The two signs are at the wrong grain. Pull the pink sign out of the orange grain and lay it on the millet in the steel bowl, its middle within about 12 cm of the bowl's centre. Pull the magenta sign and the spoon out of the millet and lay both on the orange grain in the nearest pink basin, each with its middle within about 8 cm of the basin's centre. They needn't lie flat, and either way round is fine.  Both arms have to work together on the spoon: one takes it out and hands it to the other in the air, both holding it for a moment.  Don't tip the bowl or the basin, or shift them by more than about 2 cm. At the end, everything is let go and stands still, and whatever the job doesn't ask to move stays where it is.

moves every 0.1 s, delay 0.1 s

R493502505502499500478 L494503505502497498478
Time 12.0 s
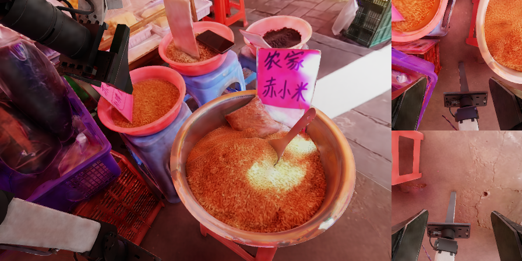C552 R599568260519589543592500460087 L440565332522588542590499456087

R486505510504499500478 L488505509504494497478
R469510523510497500486 L474511519510488493486
R456509532517497499500 L464509527518484488500
R445508543524497499500 L457508536525480485500
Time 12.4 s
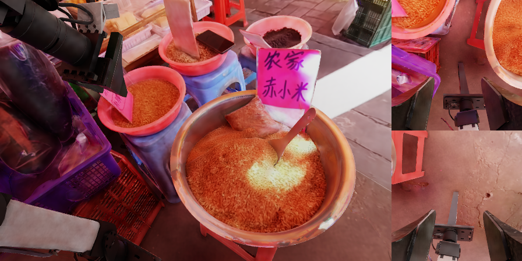C552 R590574265513588545594503466065 L431573336519587545595497468065

R442506551529498500500 L456504545530480485500
R441506558531499503500 L456503553533480485500
R442506563532500506500 L455502557535480485500
R443503566533500509500 L455499558536481487500
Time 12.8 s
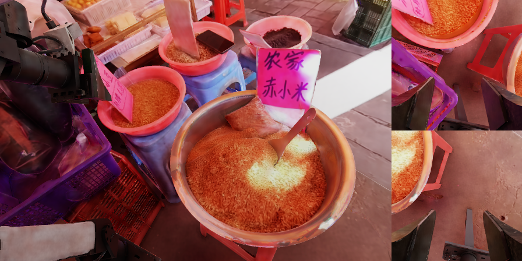C552 R567583277504577563597512478065 L413583346513574566599489493065

R442501567533500512500 L456493557538482489500
R444495565533499513500 L462485552536485492500
R445491563532498515500 L467480546534487494500
R454489557529498514500 L476474538529491496500
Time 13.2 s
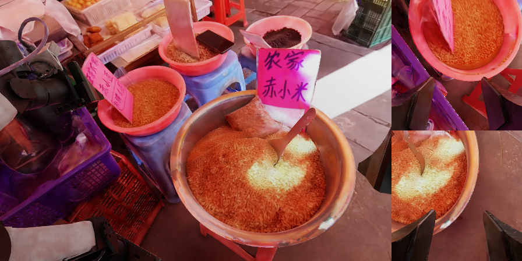C552 R548590292492561579596526490065 L400591357503555584597479510065

R460491550524498514500 L482477530523494497500
R471487539520499512500 L490480521516497498500
R477484531517499510500 L495484514511499499500
R485483521513500507500 L499486509508500500500
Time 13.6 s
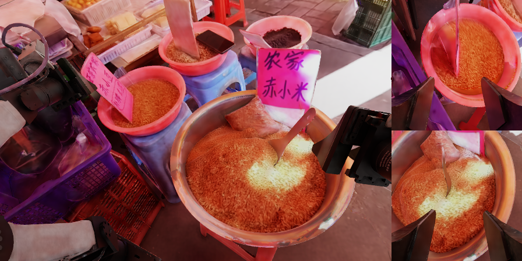C552 R538593302485550585593536496065 L395588363498542591596476513065

R490485513510500505500 L500490506506501500500
R494488508507500504500 L500492505505501499500
R495492505505500503500 L500493504504501499500
R495493504504500503500 L500494503503501499500
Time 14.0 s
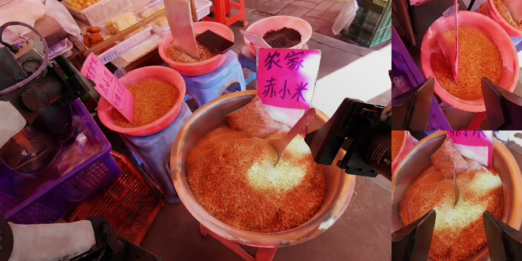C552 R536590306483543589592539499065 L395586364498538592596476512065

R496494503503500503500 L500497502
R496495503502500502500
R497496502
R498498501
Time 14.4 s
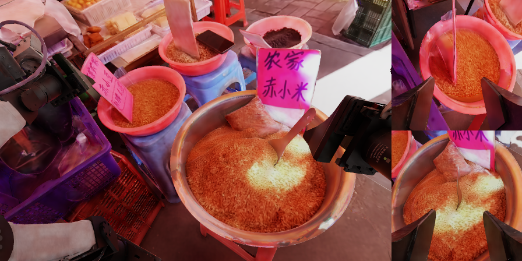C552 R535589306482541590591541500065 L395585365499537593596475511065

hold
hold
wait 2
R499502506500500500493 L499503507500500501493
R498504511500500500493 L499506514500500501493
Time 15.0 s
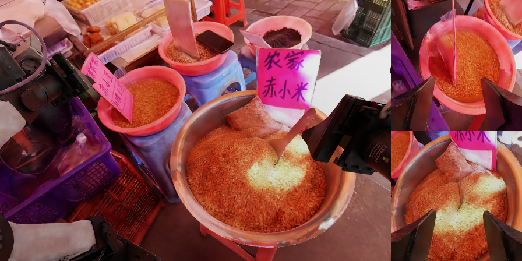C552 R535589306482540590591541500064 L395585365499537593596475511064

R496508522 L498511528
R494507531 L497510538
R493501535504500501500 L497504544503500502500
R492495536505500501500 L496495546505499503500
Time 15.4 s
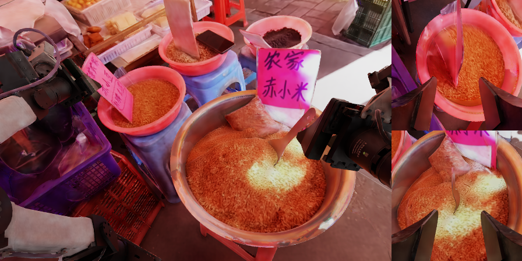C552 R534597312482545588592540498059 L395594372502542591596473511059

R494489529506500501500 L495487538507499503500
R495487524506500501500 L496486531507498503500
R497486515505500501500 L497485520506498503500
R499486510504500500500 L498485514505498503500
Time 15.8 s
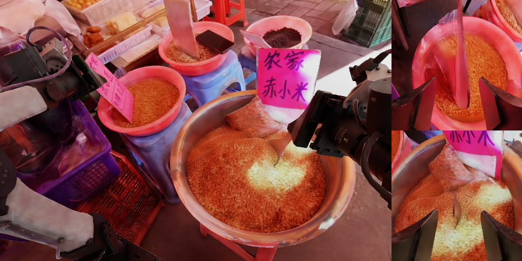C552 R532599319482543588591541499059 L394597382503540591596473509059

R499486507504500500500 L498484510504498503500
R499487506504500500500 L498484509504498503500
R499488506503500500460 L498485508503498503460
R500489505503500500460 L499486508503498503460
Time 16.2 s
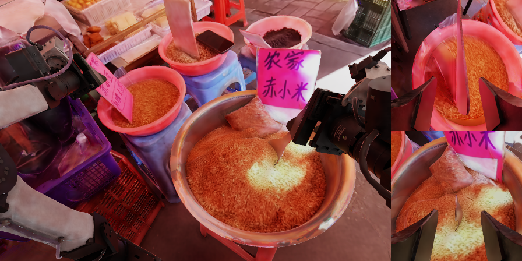C552 R532598320482542589591541499051 L394596382502539592596473509051

R500490505503500500460 L499489506502499502460
R500495503501500500480 L499496503501499501480
R501498501501500500490 L498500501500499500490
R500498501
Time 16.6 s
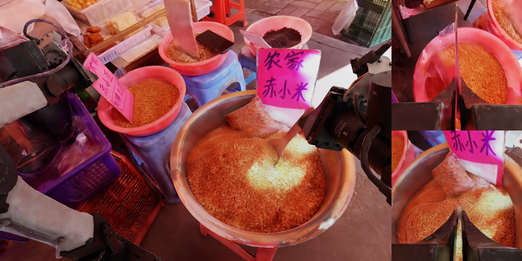C552 R532596321482541590591541500005 L394593384500537593596475510002

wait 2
R503491501 L498494500
R507484501 L497488501
R511473500 L494477501
R513464499 L493466500
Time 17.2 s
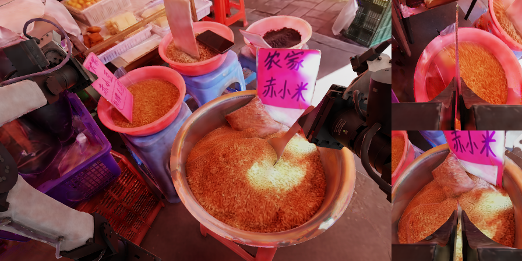C552 R532595321482541590592540500005 L393592385500537593596474511002

R516454498 L494460498
R517447497 L494461495
R514443494 L498458491
R510444491501498502496 L502459488496501499498
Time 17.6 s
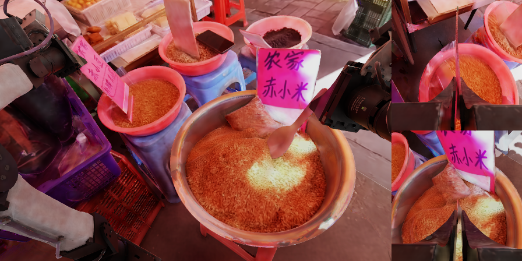C552 R537585324485542590592539497005 L391578388498533594596475510003

R505453488501497502496 L504463486495502499498
R505467486 L504468485494502499498
R505485485497498500496 L504482485493502498498
R505494486496498500496 L504493486493502498498
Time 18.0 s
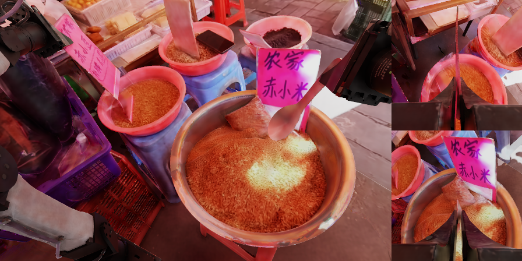C552 R538572325483539591591541500005 L391560388498531595597476510003

R505495488 L503506488492502498498
R504493490 L503511489493502498498
R504491491 L502510491494502499498
R504490492 L502509492495502499498
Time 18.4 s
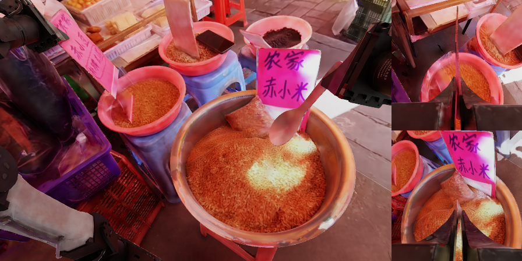C552 R538573323482541589591541499005 L391559386498533594596475511003

R503491493 L502508493496502499498
R502491494 L501507493496502499498
R500493496 L501505494497502500498
R500497499 L501503496
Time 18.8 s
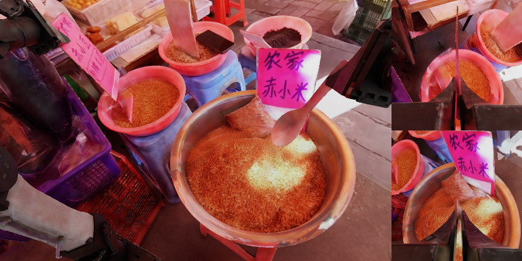C552 R539570322481541589591541500005 L391561385499537593596475511002

L502500497
R501502501 L502498499
R501502501 L501497499
R501502501 L500497500
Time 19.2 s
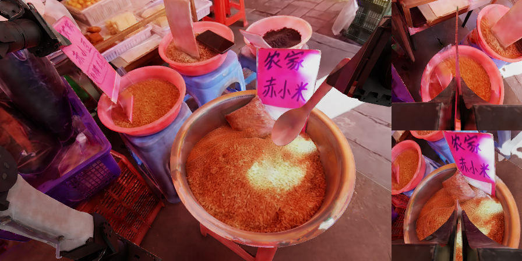C552 R539570321481540590591541501005 L392562385500538593596475510002

R500502501 L500497500
L500497500
R500502501 L500497500
R500502501 L500497500
R500502501 L500497500
R500502501 L500497500
R500502501 L500497500
R500502501 L500497500
L500497500
L500497500
L500497500
L500497500
L500498500
R500498498500498503496 L507498495501501497498
R500493495501496506496 L514498491501503494498
R500487490501492511496 L532498479500508486498
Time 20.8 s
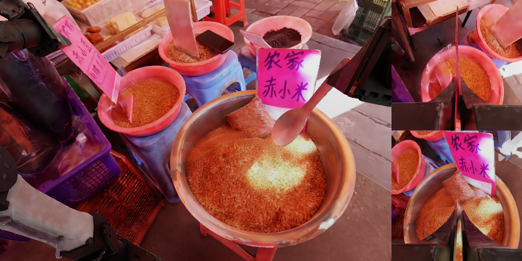C552 R540570321480540589591542501005 L392561384501537593596475509002

R499481485501489516496 L548502469499513479498
R496475481500487519496 L564506459495518472498
R492470477500485521496 L574508455492521468498
R488468475499484521496 L581514452488523466498
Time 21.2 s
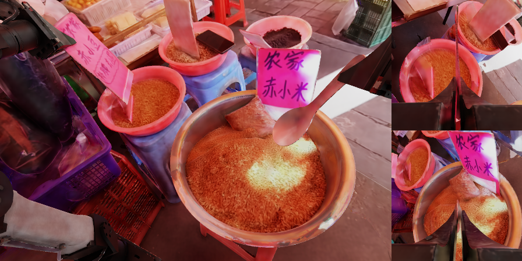C552 R543567320470538587585552507004 L403558376516534593592460499002

R487466474498483521496 L586520448484525465498
R487470476498486517496 L584529446480524467498
R487476478497488515496 L581532445478523469498
R487486482496491511496 L578537446477521472498
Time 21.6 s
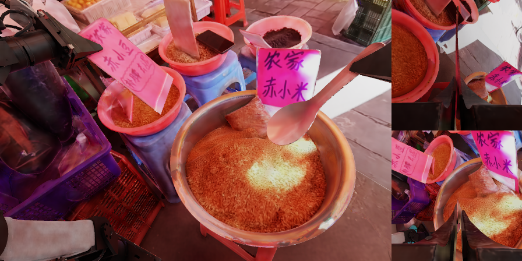C552 R543560316455532583575564516004 L427560362545532583575436484002

R489491485496493508496 L575540446476519474498
R492493488497496505496 L571542449477517477498
R494495490498497504496 L568542453479516480498
R495496492498498504496 L564540456481514482498
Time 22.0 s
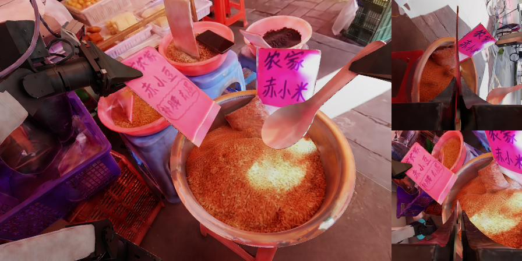C552 R541558314449531580571568519004 L451572345568534564555418486002

R496496492498498504496 L561538459482513484498
R497496493498499503496 L552533465483510486498
R498496494 L544528471485508489498
R498496495 L533525480488504491498
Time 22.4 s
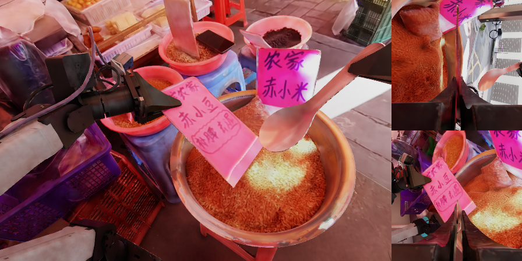C552 R540558313447531579569570518004 L470584331582534545541409493002

R499496497 L526526485490502494498
R500498499 L520530490492500496498
L517534493493500497498
R500501501 L513540496493499498498
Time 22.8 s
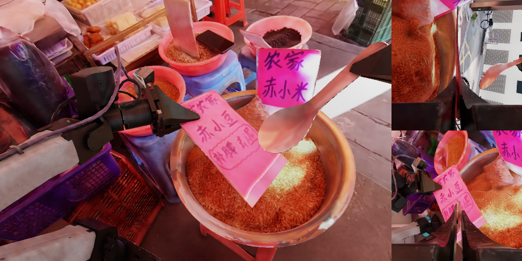C552 R540556312447531579568571519004 L479590325587531538534406497002

L510543497494498499498
L507542498496498499498
L507540499497498500498
L505534500
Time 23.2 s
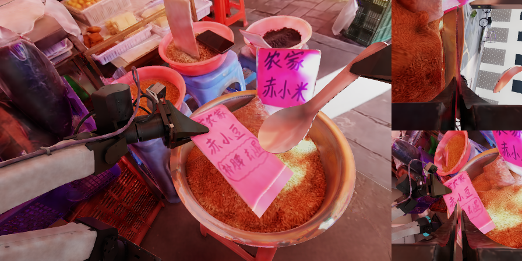C552 R540557312447531579568571519004 L482600324588532536534406500002

L504529499
L502520498
L501516497
L501514496497499500524
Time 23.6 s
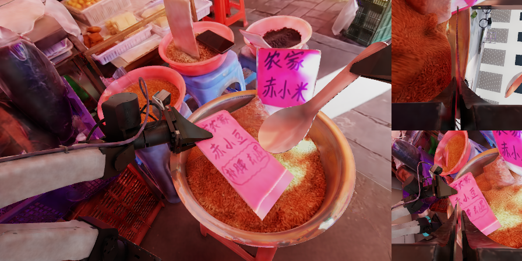C552 R540556312447531579568571519004 L483605325588531537533406499002

L500515496496499501524
R500502501 L500517495495499501519
R500502501 L499518494494499502500
R500502501 L499516495495499502500
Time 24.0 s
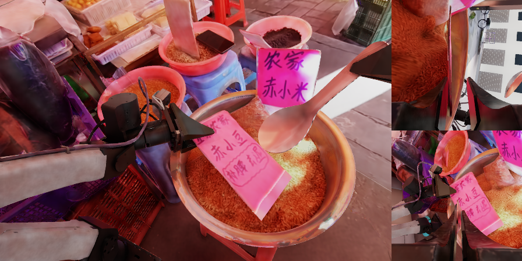C552 R540556312447531579568571519004 L483606324588530537533406500026

L500508497497499501500
R500502501 L500504499
R500501501
hold
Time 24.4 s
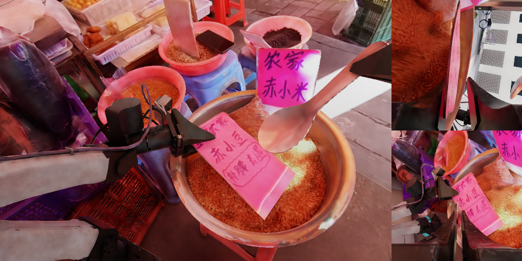C552 R540556312447531579568571519004 L483608324587532537534406502026

hold
hold
hold
hold
R501501501
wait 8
L493497497
L486495494
L474490488
L465485481
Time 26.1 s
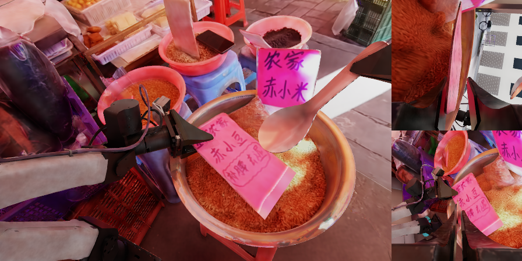C552 R540556312447531579568571519004 L480608324586532540533406503026

L466483477501504501537
L472486473500507503537
L488482475505511506522
L501472479510514509500
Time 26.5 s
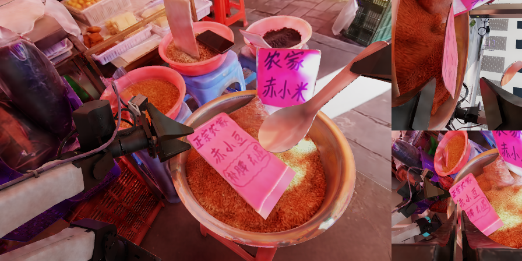C552 R540556312447531579568571519004 L470602320585531543535406499062

L513454485520517511500
L519446485526518513500
L524451483529518514500
L527459484530515516500
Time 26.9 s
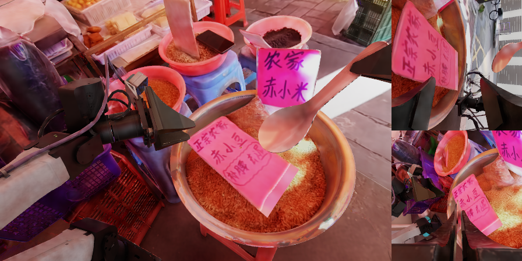C552 R540556312447531579568571518004 L476586317589529534540413470062

L532469484531514516500
L536473485532512516500
L539478489533511516500
L541479491534509516500
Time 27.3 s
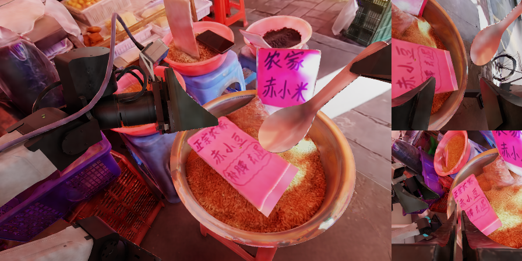C552 R540556312447531579568571518004 L491575310592531525540433437062

L541476494535509515500
L541474495536509514500
L539474497536508512500
L537476496536508512500
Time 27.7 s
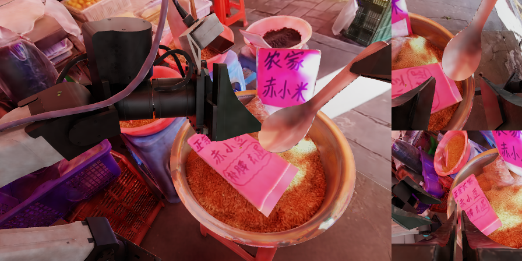C552 R540556312447531579568571518004 L506569305592533522535458416062

L530479498532507511500
L525480500529506509500
L515484503522504507500
L509487502517502506500
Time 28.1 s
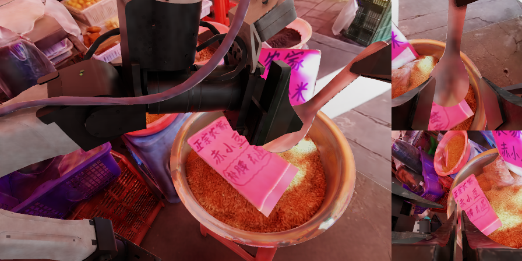C552 R540556312447531579568571518004 L518564302591534521527486405062

L502491503512501505500
L499492502508500503500
L497493503505500503500
L497493502504500502500
